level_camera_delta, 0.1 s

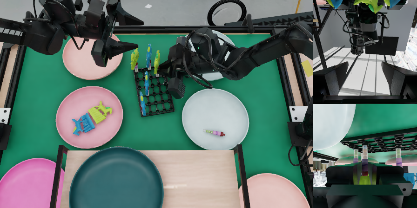R 12 701 414, -86 49 16, -18 1 -98, 10. L -48 527 414, 99 0 -17, 17 0 99, 67. Camera 749, 0 92 39, 100 0 0

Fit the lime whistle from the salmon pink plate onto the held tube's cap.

R499501499500500500490 L500500500500500500501
